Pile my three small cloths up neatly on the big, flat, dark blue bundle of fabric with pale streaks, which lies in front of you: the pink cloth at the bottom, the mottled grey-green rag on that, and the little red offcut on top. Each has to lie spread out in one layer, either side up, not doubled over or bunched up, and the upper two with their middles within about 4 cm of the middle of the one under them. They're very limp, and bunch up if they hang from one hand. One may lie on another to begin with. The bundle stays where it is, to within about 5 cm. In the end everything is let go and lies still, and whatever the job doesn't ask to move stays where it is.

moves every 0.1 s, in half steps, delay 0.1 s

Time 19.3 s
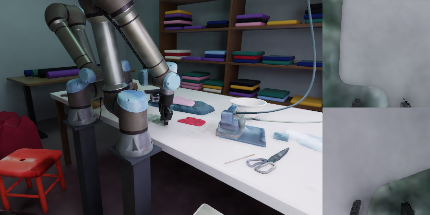C517 R504606524492598519461479590045 L461606543514598514430520432044

R500504500500502500460 L500504500502500499460
R498500499500502500460 L500500500500500500460
R499500498500500500471 L498500501500500500473
R498502499500500500485 L500500500500500500486
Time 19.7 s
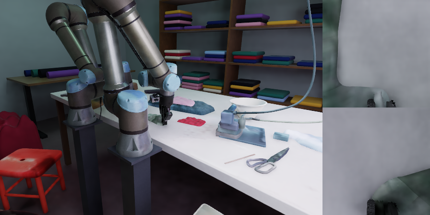C517 R504607524492598520462479590014 L461607543514598515430520432013

R498502499500500500488 L501500498500500500489
R498502499500500500489 L500500500500500500489
R498502499499500502489 L502500499500500500489
hold
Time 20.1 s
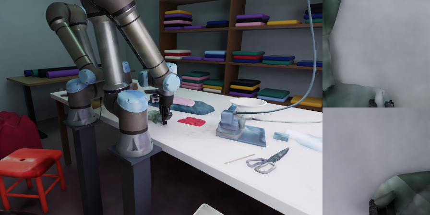C517 R504607524493598520462479590012 L461607543514598515430520432011

R498502499
R498502499
R498502499
R498502499
R498502499
R498502499
R498502499
R498502499
R498502499
R498502499
R498502499
R498502499
R498502499
R498502499
R498502499
R498502499
R498502499
R498502499
R498502499
R498502499
R498502499
R498502499
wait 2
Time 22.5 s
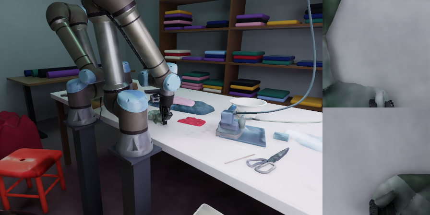C517 R504607524492598520462479590011 L461607543514598515430520432011

hold
hold
hold
hold
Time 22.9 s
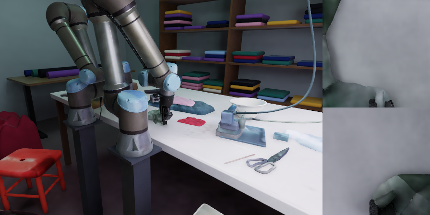C517 R504607524492598520462479590011 L461607543514598515430520432010

hold
hold
hold
hold
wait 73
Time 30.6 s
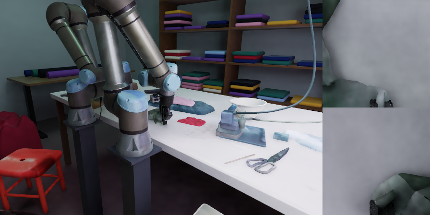C517 R504607524492598520462479590011 L461607543514598515430520432009

hold
R499478498 L498476501
R501456498 L497452503
R507414502 L501410504
R507392504 L502390506
R508368506 L504368507
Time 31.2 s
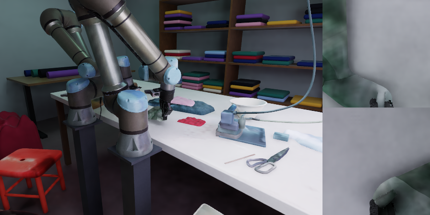C517 R504597524491598519462479590011 L460597543513598515430520432009

R505364505 L504364509498502499492
R514366521499504498490 L517366526498504499492
R522372536499506498490 L528372542500506500492
R539400564500508500490 L546398575500506500492
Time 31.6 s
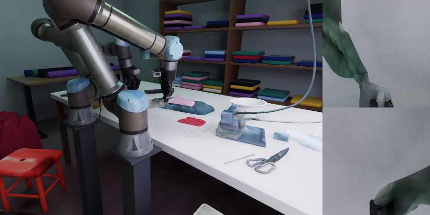C517 R506573527492598519463479591011 L462573546514598514429520433009

R552422579500508500490 L560420594500508500492
R565462599501508502490 L572460616500510500492
R569480604500510500490 L577480620500510500492
R571500607500510500490 L578500624500510500492
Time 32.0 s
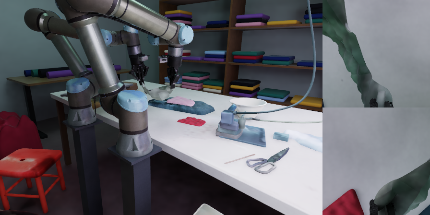C517 R516560542493598520468479592011 L473560564515598514425520437009

R570502608500512500490 L580500626500510500492
R570504608500510500490 L580504624500512500492
R570504610500510500490 L580502626500512500492
R570504610498510501490 L580504624500510500492
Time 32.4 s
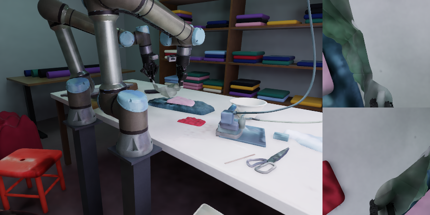C517 R529560562495598521474479594011 L488560587516598512421520442009

R572506609498510501490 L580502624500510500492
R572506609500508500490 L580504624500508500492
R572506609500508500490 L580504624500508500492
R572506609500506500490 L578504618
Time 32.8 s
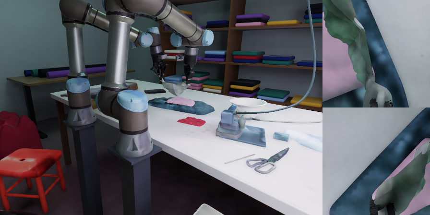C517 R542561582496598521480479596010 L503560609516598511418520447009

R570504608 L575504615500506500492
R565506597500502500490 L568504602
R561504590 L562504593
R553506575 L553502577
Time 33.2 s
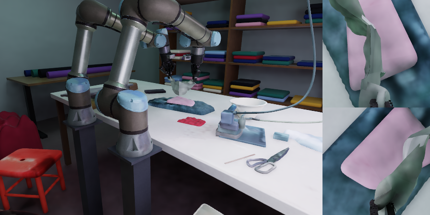C517 R554561599496598521482478596010 L515561628517598511416520449009

R547504568 L547502570
R537506554 L539502556
R531504546 L533502547
R521504532 L523502531
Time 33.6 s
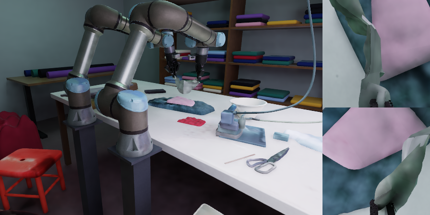C517 R563561613497598521482478596010 L524561642517598511416520449009

R516504523 L517502525
R507504513 L507502513
R503504505 L503502505
hold
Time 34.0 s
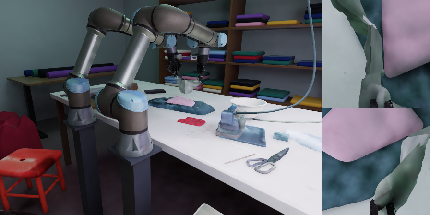C517 R566562617497598521482478596010 L527561646517598511416520449009

hold
hold
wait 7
R497514497 L498514499
R497530495 L497530495
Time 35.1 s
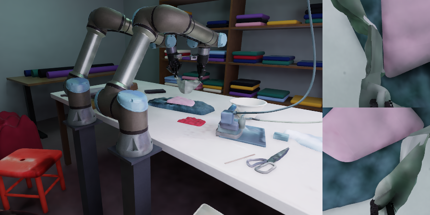C517 R566562617496598521483479596010 L527562646517598511416520449009

R490548484 L490548484
R484554477 L483556475
R473550461 L472552464
R469536454 L468540455
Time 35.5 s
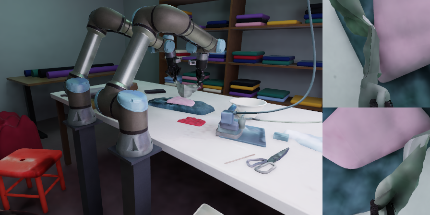C517 R563571614496598521483479596010 L525570642516598511416520449009

R463526446 L461530446
R461522444 L461524444
R463522444 L461526446
R463528446 L462530448
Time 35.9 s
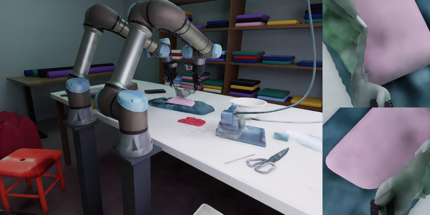C517 R557577604496598521483479596009 L518576633516598511416520449009

R466536449 L465540451
R467540453 L467544453
R473544460 L470548458
R474544463 L473546461
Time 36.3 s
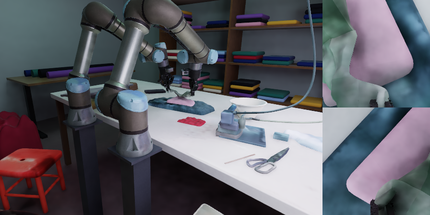C517 R550585595496598521483479596009 L511584624516598511416520449009

R480538470 L480538470
R483530474 L483532474
R489520482 L487522483
R491514488 L490518486
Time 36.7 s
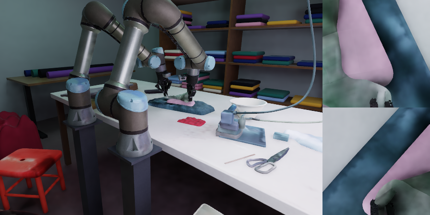C517 R546592590496598521483479596009 L507591619516598511416520449009

R495504495 L497508495
L499504496
hold
hold
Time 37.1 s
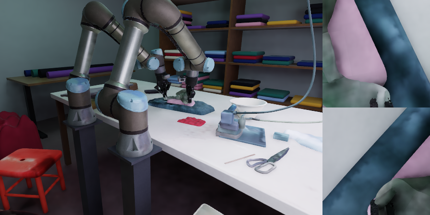C517 R545593589496598521483479596009 L506593617517598511416520449009

hold
hold
hold
hold
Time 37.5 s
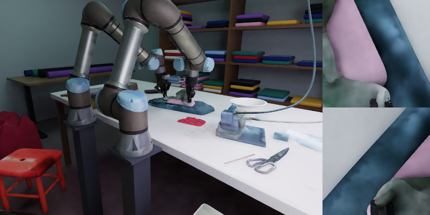C517 R545593589496598521483479596009 L506593617517598511416520449009

hold
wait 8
R502500499 L499498502
R503498497 L499496502
R505498497 L497496503
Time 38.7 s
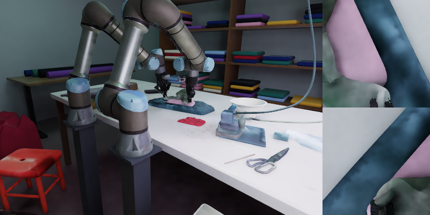C517 R545593589496598521482479596009 L506593617517598511416520449009

R505498497 L495496503
R503500497 L493496506
R503500497 L493498504
L495498503
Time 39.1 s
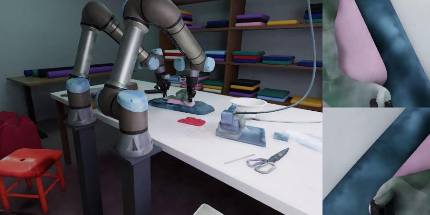C517 R546593588497598521482479596009 L506592618517598511416520449009

L496498501
hold
hold
hold
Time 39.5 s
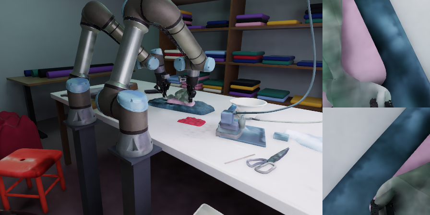C517 R547593588496598521482479596009 L506592618517598511416520449009

hold
hold
hold
hold
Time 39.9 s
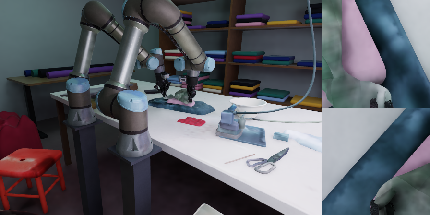C517 R546593588496598521482479596009 L506592618517598511416520449009

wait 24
R503480505 L503482505
R507460511 L507462511
R514438523 L520438522
R517434533 L528432528
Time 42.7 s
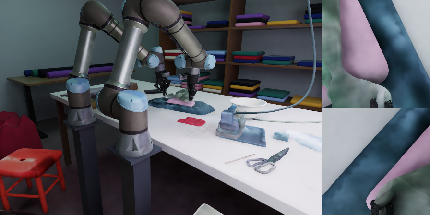C517 R548588589496598521483479596008 L506588619516598511416520449009

R519440541 L533438533
R516450539 L533448531
R514470529 L525466524
R510482522 L519478518
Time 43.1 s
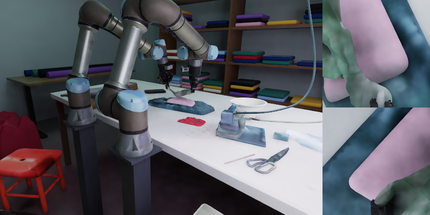C517 R551577596497598521483478596008 L512577625517598511416520449009

R505496511 L508492508
R500502506 L505498505
R498506501
R498506501
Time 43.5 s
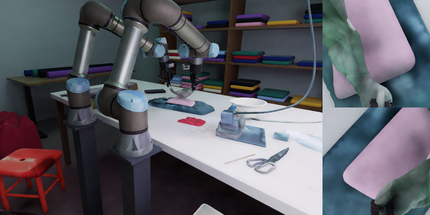C517 R552575598497598521483478596008 L513575626517598511416520449009

hold
hold
hold
hold
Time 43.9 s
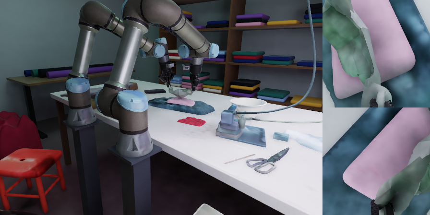C517 R552576598496598521483479596008 L513575627517598511416520449009

hold
hold
hold
hold
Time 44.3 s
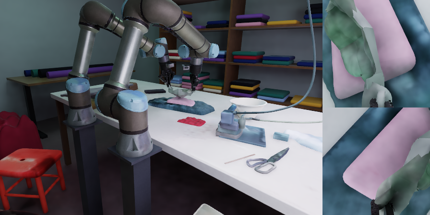C517 R552576598496598521483479596008 L513575627517598511416520449009

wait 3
R507498511 L506498509
R513496519 L513498519
R525494533 L523496533
R529494538 L527496540
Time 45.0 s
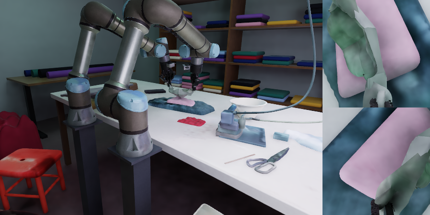C517 R554576600496598521482479596008 L515575629517598511416520449009

R529496532 L520496536
R524496521 L510498529
R516498506 L500500515
R512498499 L496500509
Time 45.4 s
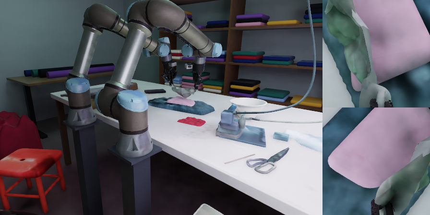C517 R558575605496598521482479596008 L518574634517598511416520449009

R507500496 L495502503
R503500497 L496502501
hold
hold
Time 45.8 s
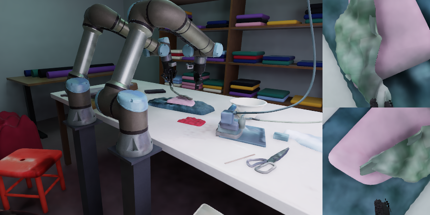C517 R559575605496598521482479596001 L518574636517598511416520449009

hold
hold
hold
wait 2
R498498509496504501540 L495502495
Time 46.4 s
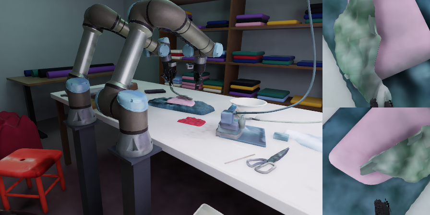C517 R559575605496598521482479596001 L518575636517598511416520449009

R495498520494508502540 L490506492499500498492
R488502534488516501540 L482512486497498495492
R484506541484522502531 L479516483494498493492
R479506547476528504519 L475518482494498491492
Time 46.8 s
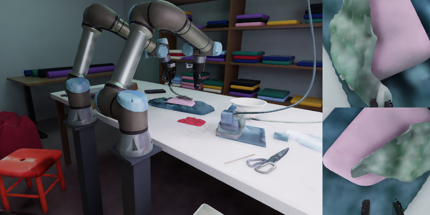C517 R558575609497599517489483598032 L516576634518598510417521449009

R479508547475532507506 L477518481494498491492
R477508547473536507500 L474518480491498490492
R475510546472538505500 L476518479491496490492
R472512544470538506500 L476518479491496490492
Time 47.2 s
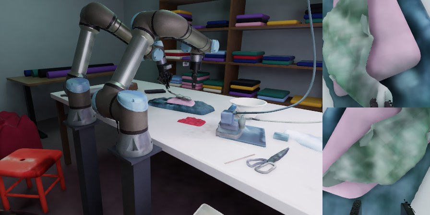C517 R554575617495600502511499599045 L511580630524597505419523446009

R470514543470538506500 L476520479491496490492
R469516541470538506500 L476520479491498490492
R467518540470538506500 L476520479491498490492
R466520536474534505500 L478520479493498489492
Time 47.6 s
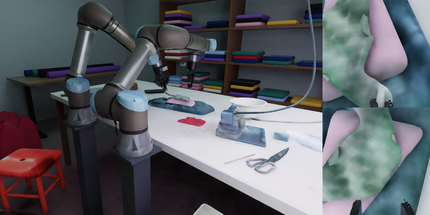C517 R549577625490598485534518592045 L507584626530595500421525443009

R465522534476530504500 L478520479494498491492
R466522529483522505500 L482518480496498493492
R471522524486518504500 L485514483497498495492
R477516516492510502500 L491510488
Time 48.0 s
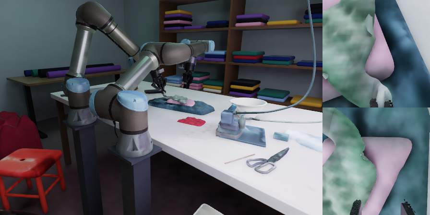C517 R544580630484595474548530582045 L504587622534594497423526442009

R485512512494508502500 L492506494
R491508506 L497502497
R495506503
R498504499
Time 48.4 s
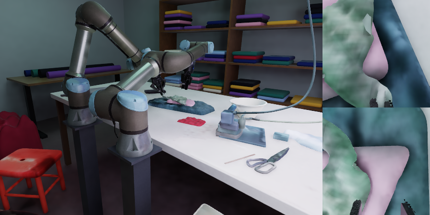C517 R541582632481594472553534578045 L502589621536593497424527441009

R499500502
hold
R499496502
R498506499
